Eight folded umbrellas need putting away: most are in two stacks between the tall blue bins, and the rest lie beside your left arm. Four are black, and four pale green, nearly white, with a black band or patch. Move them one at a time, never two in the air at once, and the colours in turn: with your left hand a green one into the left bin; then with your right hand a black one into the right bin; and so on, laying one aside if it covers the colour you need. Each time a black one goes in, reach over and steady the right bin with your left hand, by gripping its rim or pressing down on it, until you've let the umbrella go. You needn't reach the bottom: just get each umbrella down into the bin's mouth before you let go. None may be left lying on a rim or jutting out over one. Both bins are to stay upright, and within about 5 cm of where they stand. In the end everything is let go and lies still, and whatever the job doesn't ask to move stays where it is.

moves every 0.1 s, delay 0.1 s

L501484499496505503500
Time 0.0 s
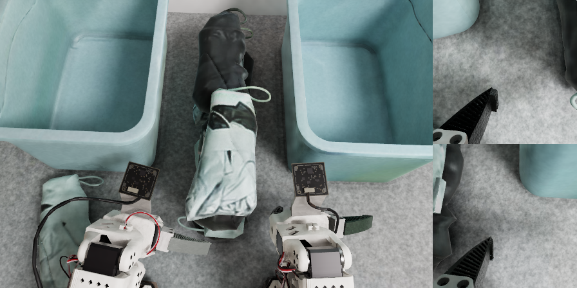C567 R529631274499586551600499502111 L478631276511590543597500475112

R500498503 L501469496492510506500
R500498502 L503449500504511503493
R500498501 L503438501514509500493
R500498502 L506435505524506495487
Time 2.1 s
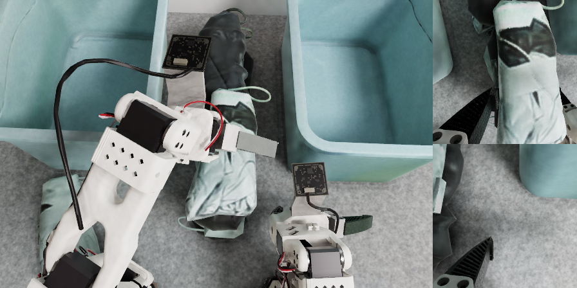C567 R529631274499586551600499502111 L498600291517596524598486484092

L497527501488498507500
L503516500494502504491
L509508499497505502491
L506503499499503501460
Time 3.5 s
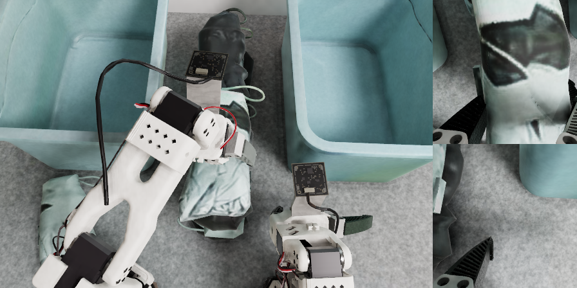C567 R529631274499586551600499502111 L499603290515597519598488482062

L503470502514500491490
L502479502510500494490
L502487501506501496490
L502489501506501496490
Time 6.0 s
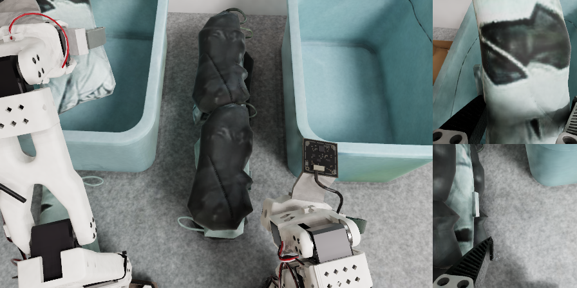C567 R520613272489591539598516490102 L451585319482569570598512514062

R466463513500492506488 L471548510483507511490
R461476530498499507492 L476543506484506508490
R466480529496502504495 L483532504488505505490
R473477523496503503500 L487522502492504504490
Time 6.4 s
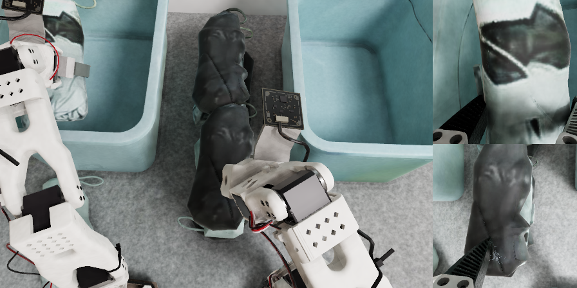C567 R505601280480591535597523495090 L442606321480583551597523499062

R481480515497503502500 L492504502499502503524
R487485510497502501500 L495497501501500502524
R494492505 L498496501501501501518
R498497501 L499505498497501500500
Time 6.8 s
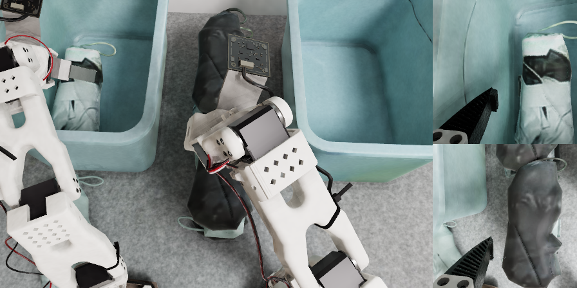C567 R499595285480593532597524491090 L440602323477579556596528499084

L499506498497500500500
L500507497497500499500
L500506497497500499500
L499504498
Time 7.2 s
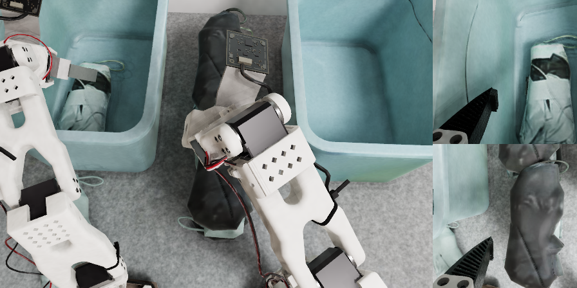C567 R499594285480592533597524491090 L440603323477580556596528499085

L499502499
hold
hold
hold
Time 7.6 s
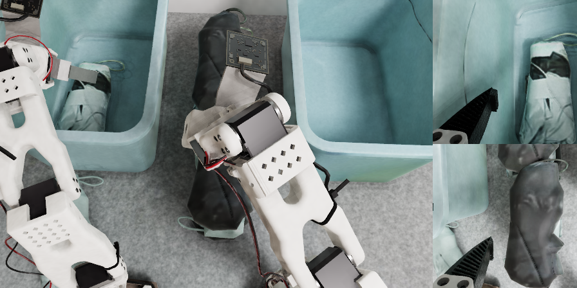C567 R499595285481593532597524491090 L440603323477580555596528498085

R500514502496498496500 L509491494503497497500
R500528504492496492500 L517481487507495495500
R500537505491497492500 L527470481512493492479
R501538504494497494500 L535466478513493489479
R501532502496497496500 L533469479511496489460
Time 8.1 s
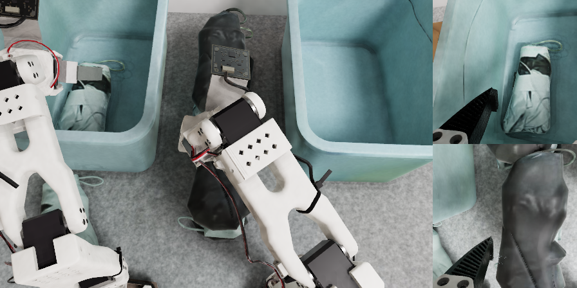C567 R499607286488597522599514492090 L449591315480573565598517512067

R502525501498499498500 L528475482509497490460
R506514500499501499492 L521482487507498492460
R509507498499502499492 L516486490505499494464
R508504499499502499460 L509494495502500496477
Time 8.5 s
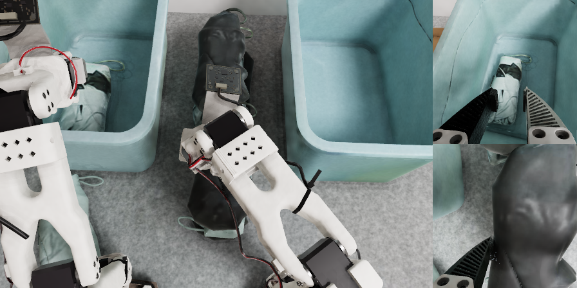C567 R499613286489597521599513492084 L458583309486568572599504516008

R506503500499501499460 L503497499501500499493
R504502500500500499468 L502499500
R502503500500499499477 L502499500
R501502500500499500478 L502499500
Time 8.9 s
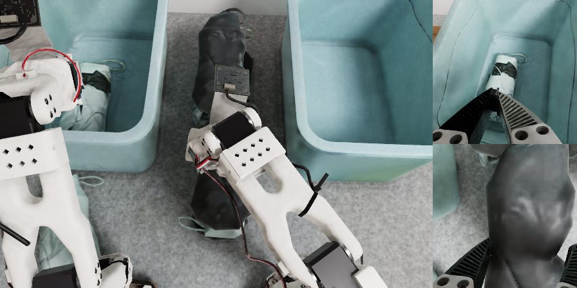C567 R501613286490597520599513490063 L458583309486568572599504516000

R501502500500499499478 L502500500
R501502500
R501489499502499501490
R500475498504500502490
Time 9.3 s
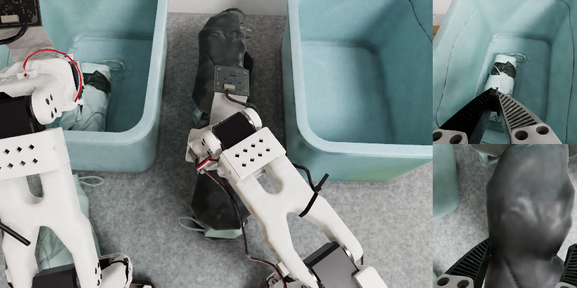C567 R501613286490597520599512491063 L458583309486568572599503515000

R500467498504501503490
R497461502509501506490
R497469504509501506490
R498481502506501504490
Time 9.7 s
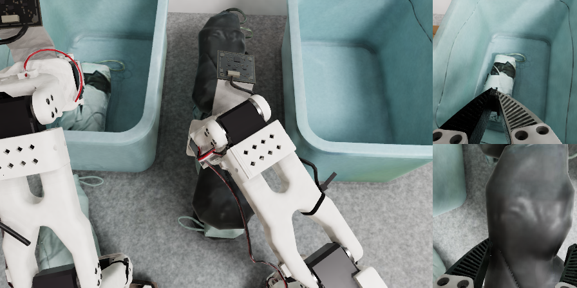C567 R501603285488597522599514492063 L458583309487568572599503515000

R499488501504501503490
R499492501503501502490
R499493502503501502490
R499493502503501502490
